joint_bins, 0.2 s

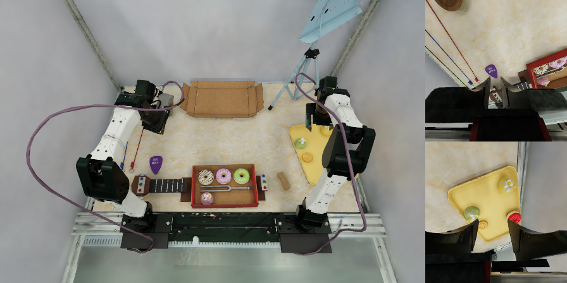R joints -11 107 88 -52 14 -6, 385 -426 114, 25 -29 -92, -16 -95 25, 71. L joints -8 90 86 -65 6 15, 330 256 189, 34 -15 -93, -42 -91 0, 24. Camera -162 0 960, 50 4 -87, 1 -100 -4

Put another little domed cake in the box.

120 143 148 125 126 120 213 128 128 128 128 128 128 68
